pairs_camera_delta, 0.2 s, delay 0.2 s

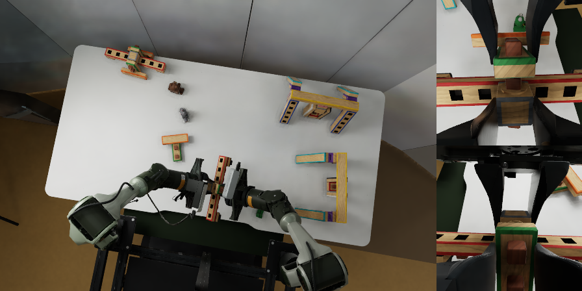R 14 146 1149, -69 -9 72, 20 -98 7, 31. L -26 140 1180, 70 20 68, -21 97 -7, 31. Camera 1295, 0 -11 -99

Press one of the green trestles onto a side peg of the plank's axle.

R: position x=+0 y=+0 z=+0 rotation rx=+0.0 ry=-0.1 rz=+0.1 grip=-31 | L: position x=-2 y=-2 z=+3 rotation rx=+0.4 ry=-0.6 rz=-0.2 grip=-31
